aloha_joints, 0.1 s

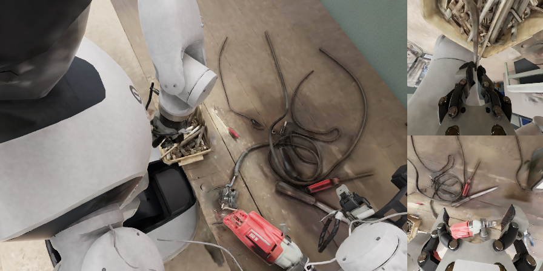R joints -46 -18 72 -114 -15 15 80, 460 -348 220, 55 14 -82, 26 -97 1, 120. L joints -41 -83 34 -122 -161 41 16, 139 0 114, -36 -9 -93, 50 -86 -12, 5. Camera 145 -233 775, 14 30 -94, 91 -42 0
[-0.721, -1.444, 0.599, -2.130, -2.810, 0.713, 0.275, 0.04, -0.807, -0.318, 1.252, -1.990, -0.266, 0.254, 1.391, 1.00]

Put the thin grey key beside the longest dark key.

[-0.713, -1.358, 0.630, -2.160, -2.712, 0.762, 0.245, 0.00, -0.807, -0.318, 1.252, -1.990, -0.266, 0.254, 1.391, 1.00]
